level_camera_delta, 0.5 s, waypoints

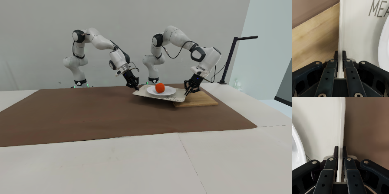R -72 379 1020, 52 84 -17, -79 55 29, 9. L 300 380 924, -40 90 16, -84 -43 33, 9. Camera 453, 0 40 92, 100 1 0

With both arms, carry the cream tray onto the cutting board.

R627491511497508498492 L621489512501503500491
